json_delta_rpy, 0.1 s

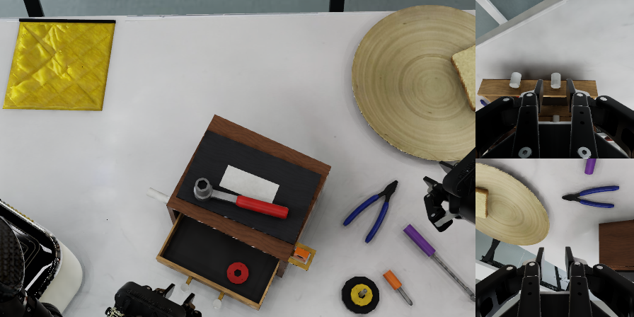R 411 -296 191, 53 23 -82, -63 75 -20, 29. L 267 89 77, 51 -30 -80, 48 88 -3, 31. Camera 101 5 1175, 33 -1 -94, -3 -100 0

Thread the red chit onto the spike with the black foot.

{"right": {"grip": 0.34}, "left": {"position": {"x": -0.3, "y": -0.1, "z": 0.0}, "grip": 0.37}}
